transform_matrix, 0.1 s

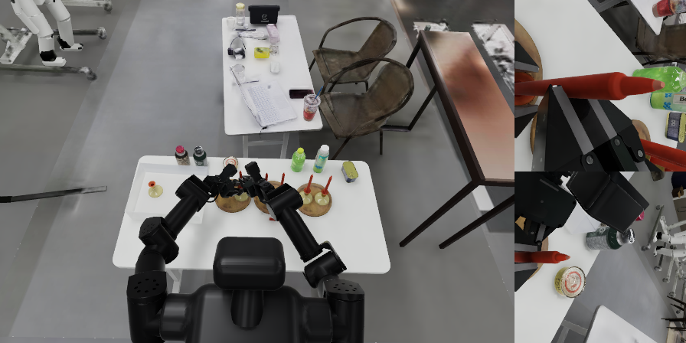R 605 47 168, 64 54 -55, 64 -77 0, 11. L 615 59 86, 38 -66 -64, -87 -49 0, 33. Camera -109 -12 1338, 55 0 -84, 3 -100 2
right matrix: 0.424 0.643 0.638 0.605 0.355 -0.766 0.536 0.047 0.833 -0.001 -0.553 0.168; gripper: 0.011
left matrix: 0.318 -0.869 0.379 0.615 -0.560 -0.495 -0.665 0.059 0.765 0.000 -0.644 0.086; gripper: 0.033

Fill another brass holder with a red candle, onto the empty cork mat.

right matrix: 0.423 0.644 0.638 0.605 0.355 -0.765 0.537 0.047 0.834 -0.001 -0.552 0.168; gripper: 0.030
left gripper: 0.049
